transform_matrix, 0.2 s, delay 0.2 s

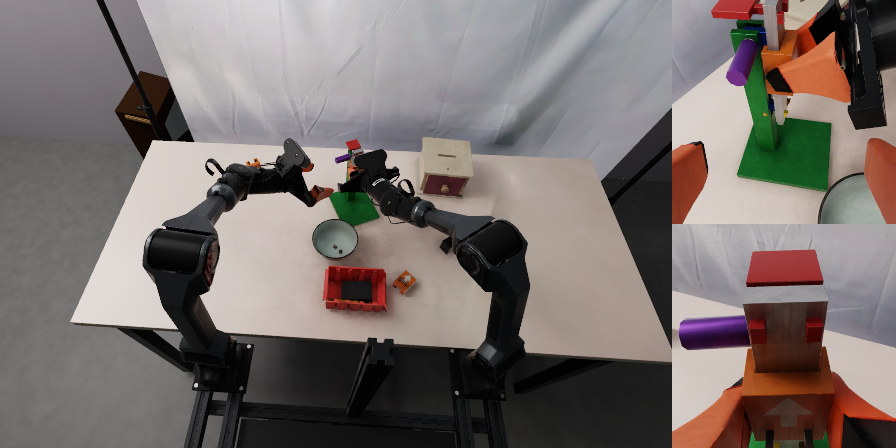R 478 -10 183, 83 36 -43, 40 -92 -1, 39. L 412 94 215, 47 -73 -50, -84 -54 1, 90. Camera -193 48 943, 54 0 -84, 2 -100 2
right matrix: 0.399 0.395 0.828 0.478 0.163 -0.919 0.360 -0.010 0.903 -0.009 -0.431 0.183; gripper: 0.039
left matrix: 0.276 -0.840 0.468 0.412 -0.418 -0.543 -0.728 0.094 0.865 0.005 -0.501 0.215; gripper: 0.090

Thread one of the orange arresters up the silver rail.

right matrix: 0.374 0.391 0.841 0.481 0.151 -0.920 0.361 -0.011 0.915 -0.008 -0.403 0.198; gripper: 0.000
left matrix: 0.276 -0.840 0.468 0.412 -0.419 -0.543 -0.728 0.094 0.865 0.005 -0.501 0.215
